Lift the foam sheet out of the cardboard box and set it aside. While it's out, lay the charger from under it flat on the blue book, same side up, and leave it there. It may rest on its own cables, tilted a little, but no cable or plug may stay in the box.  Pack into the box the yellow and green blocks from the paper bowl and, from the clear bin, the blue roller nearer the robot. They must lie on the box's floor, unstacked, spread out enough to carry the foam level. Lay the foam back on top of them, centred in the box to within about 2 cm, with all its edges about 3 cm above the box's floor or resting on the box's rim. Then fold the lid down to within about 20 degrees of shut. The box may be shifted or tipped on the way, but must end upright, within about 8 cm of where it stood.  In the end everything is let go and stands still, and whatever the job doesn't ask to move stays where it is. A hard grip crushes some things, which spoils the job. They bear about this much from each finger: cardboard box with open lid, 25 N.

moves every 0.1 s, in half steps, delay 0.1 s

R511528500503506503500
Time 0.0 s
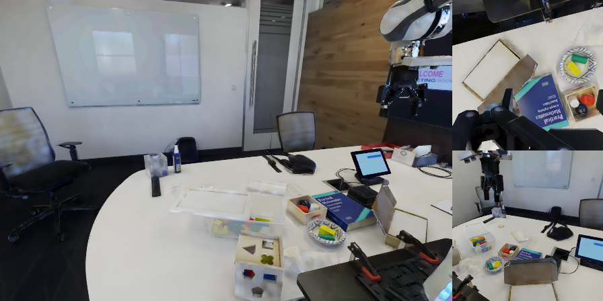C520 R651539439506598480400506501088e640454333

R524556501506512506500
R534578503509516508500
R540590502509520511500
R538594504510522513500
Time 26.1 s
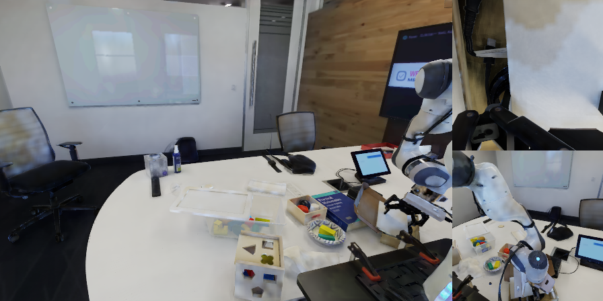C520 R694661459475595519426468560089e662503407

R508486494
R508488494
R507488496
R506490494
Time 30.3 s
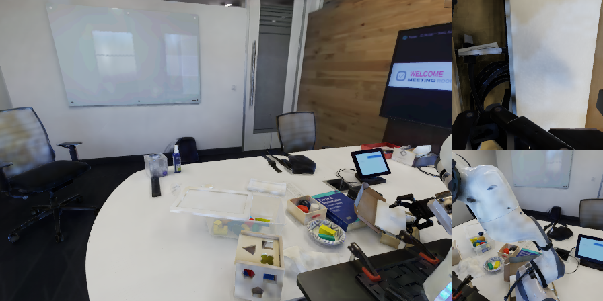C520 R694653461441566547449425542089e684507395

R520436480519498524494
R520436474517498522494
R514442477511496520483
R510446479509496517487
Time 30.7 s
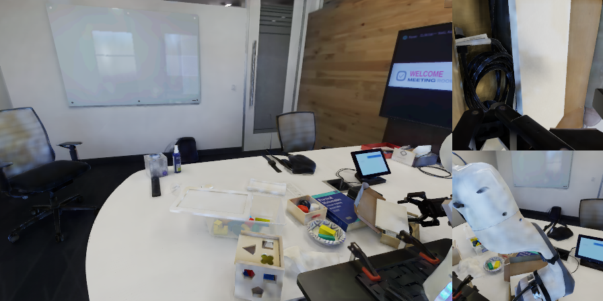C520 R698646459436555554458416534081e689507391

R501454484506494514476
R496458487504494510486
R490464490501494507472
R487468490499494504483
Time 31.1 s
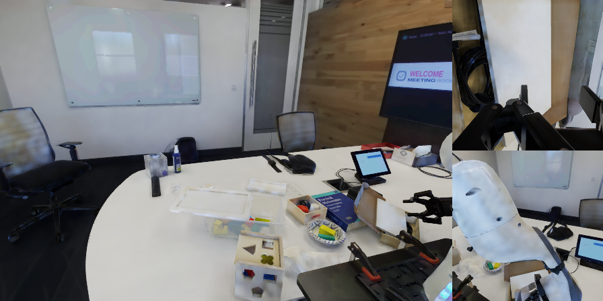C520 R700641458433547557463412530057e692507388

R486472492497494503472
R484472493496494501481
R486472492496494501477
R486472492496494501486
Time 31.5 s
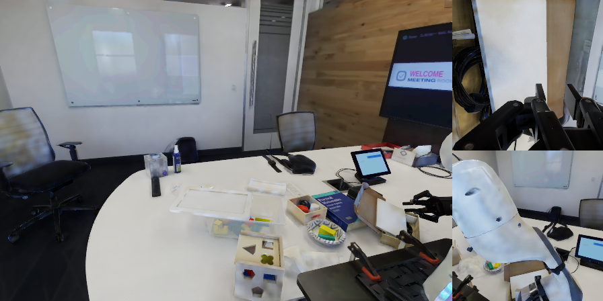C520 R700640459432546557464411529027e692507387

R487474490494494500474
R489474489494494500485
R489474486494494500488
R490476487496498501500
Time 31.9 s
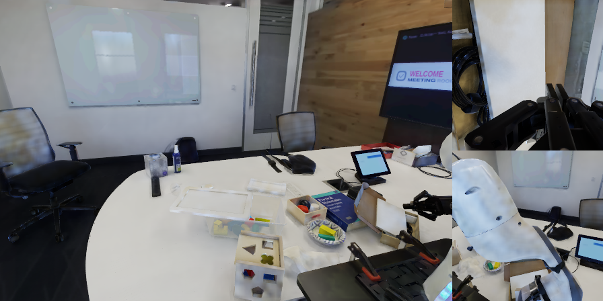C520 R700639459431546556463411528003e692506387

R490482490494500503500
R490488490
R493496493
R496500496
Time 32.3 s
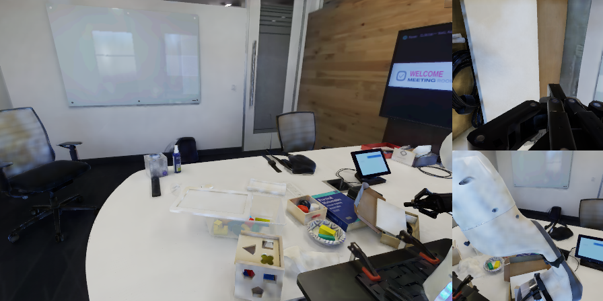C520 R698636458430547555463412529000e691503387

R500504500
R501504501
R503504503
R506504503
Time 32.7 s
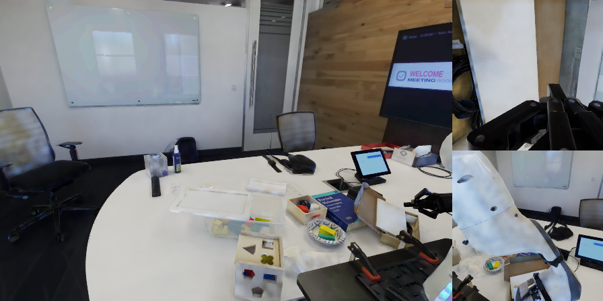C520 R698636457430547555464412530000e691503386

R506504503
R506504503
R503504503
R503504503
R503504503
R503504503
R503504503
R503504503
R503504503
R503504503
R503504503
R501502501
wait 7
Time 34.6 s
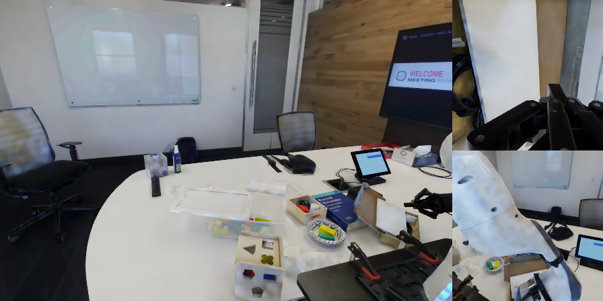C520 R698636457431547555464412530000e691503386

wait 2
R500512500490500487540
R499526499480500475540
R493534499473500465540
R483532497466498461540
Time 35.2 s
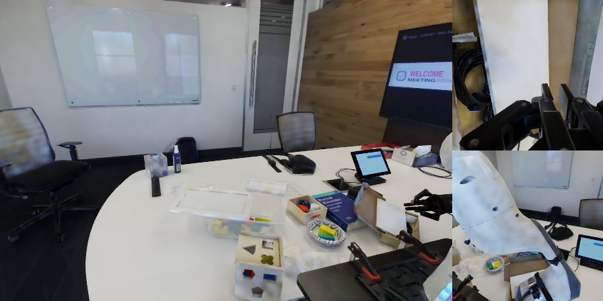C520 R701641458436556552457417535024e689502388

R477528495463498458540
R480524489463498458540
R480530486463498455540
R481536482464498456535
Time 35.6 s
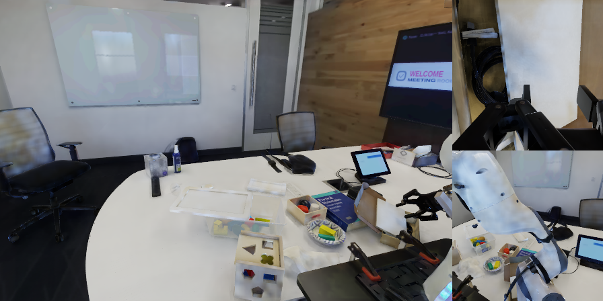C520 R698649460449576541441435548063e680500395

R484524479473500468525
R487522479480500478516
R496522479484500485506
R504516476489500489500
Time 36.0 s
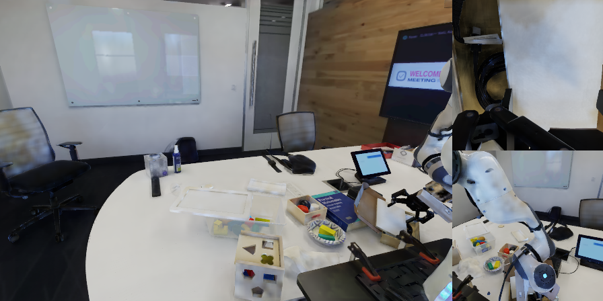C520 R695654461460586532433449554088e673500400

R504520479494500497500
R501522482499500501500
R501522487
R497514497511498514500
